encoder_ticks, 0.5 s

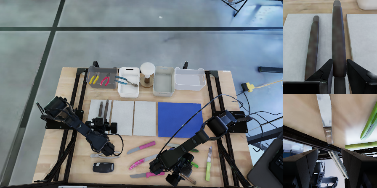R joints 34 133 97 -73 -42 -117, -296 -209 47, -43 -57 -70, 79 -61 1, 44. L joints -34 107 51 -67 -40 -136, -11 253 54, 77 -2 -64, -4 -100 -1, 17. Camera -290 25 1024, 43 1 -90, 2 -100 0
2438,3567,3154,1216,1569,715,44,1657,3265,2630,1282,1590,504,17

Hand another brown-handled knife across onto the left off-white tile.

2444,3585,3172,1210,1569,699,45,1654,3268,2623,1281,1599,488,0
